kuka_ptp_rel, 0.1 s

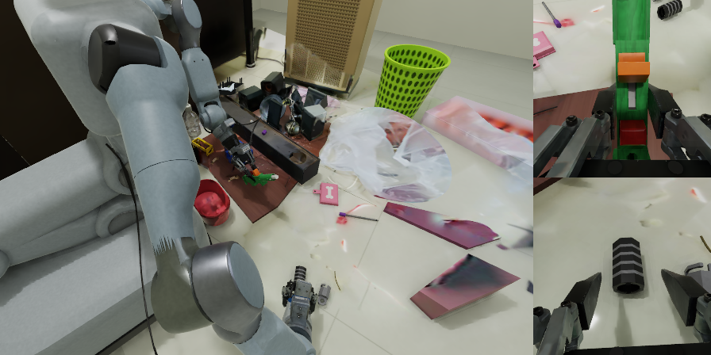R joints -90 30 -3 52 50 46 -36, 182 -488 46, 62 48 -63, 61 -79 0, 60. L joints -11 -69 117 -91 -66 -24 -9, 307 -98 142, 9 -81 -58, -99 -10 0, 26. Camera -97 -660 893, 43 53 -74, 77 -63 0

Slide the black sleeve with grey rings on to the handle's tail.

R: GRIP(58.9)
L: GRIP(0.0)
